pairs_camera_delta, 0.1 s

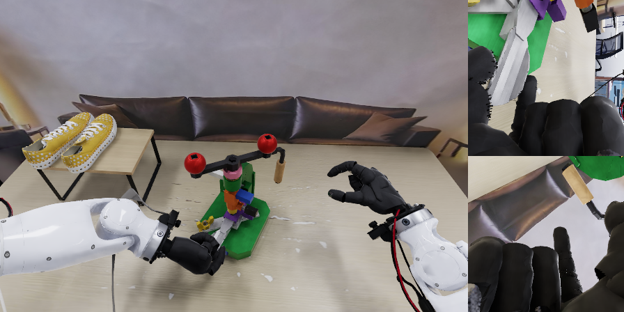R 234 68 598, -95 -3 30, -25 66 -71, 42, tips -51 -117 198, -29 -168 200, -42 -128 96, -29 -131 86, -8 -124 83. L -52 226 644, 32 13 94, 88 31 -35, 35, tips -19 129 202, -12 169 187, -28 134 93, -16 135 89, 2 128 78. Camera 686, -1 -73 -69

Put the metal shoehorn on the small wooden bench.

R: position x=+6 y=-3 z=-9 rotation rx=+0.8 ry=-0.2 rz=+0.1 grip=+3 thumb thumb_x=+0 thumb_y=+0 thumb_z=+0 index index_x=+0 index_y=+0 index_z=+0 ring ring_x=+0 ring_y=+0 ring_z=+0 | L: position x=+0 y=+0 z=+0 rotation rx=-0.1 ry=+0.0 rz=-0.1 grip=-35 thumb thumb_x=+0 thumb_y=+0 thumb_z=+0 middle middle_x=+0 middle_y=+0 middle_z=+0 ring ring_x=+0 ring_y=+0 ring_z=+0
